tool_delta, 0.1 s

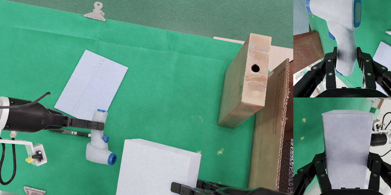R 78 707 18, -85 46 26, -51 -84 -19, 64. L -135 794 172, 77 64 2, -63 75 22, 37. Camera 895, 0 95 30, 100 0 0

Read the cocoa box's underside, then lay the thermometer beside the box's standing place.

R499505501499500500458 L498500499500499500463
